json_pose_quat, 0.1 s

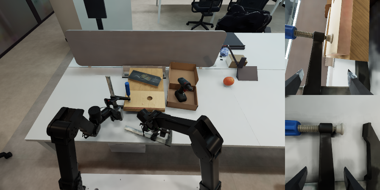R 315 -78 31, 32 -15 -94, -35 -94 3, 56. L 469 160 100, 81 -58 -12, -21 -9 -97, 70. Camera -100 -12 826, 66 2 -75, 2 -100 -1
{"right": {"position": [0.315, -0.078, 0.031], "rotation": [0.045, 0.969, -0.172, 0.173], "gripper": 0.056}, "left": {"position": [0.469, 0.160, 0.100], "rotation": [0.244, -0.403, 0.630, -0.618], "gripper": 0.070}}

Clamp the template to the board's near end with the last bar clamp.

{"right": {"position": [0.316, -0.076, 0.013], "rotation": [0.043, 0.969, -0.170, 0.174]}, "left": {"position": [0.444, 0.174, 0.123], "rotation": [0.227, -0.415, 0.640, -0.606]}}
